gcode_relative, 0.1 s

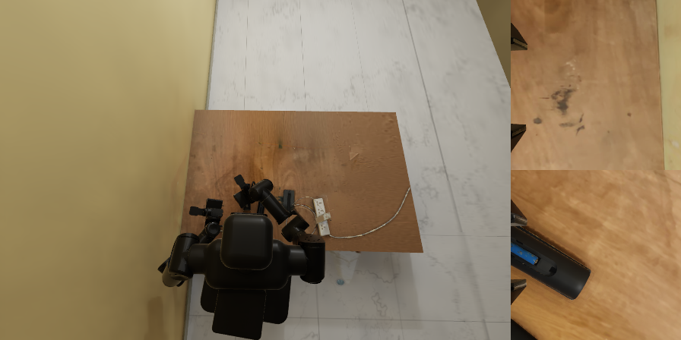R 350 41 86, 21 12 -97, 56 -83 2, 49. L 211 259 95, 2 29 -96, 100 -9 0, 69. Camera 66 -30 1509, 30 1 -95, 2 -100 -1

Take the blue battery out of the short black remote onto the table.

T1 G91 G1 X1.4 Y-0.4 Z1.2 A0.0 B0.2 C-4.2 S34.8
T2 G91 G1 X0.0 Y0.0 Z0.0 A0.0 B0.0 C0.0 S69.8
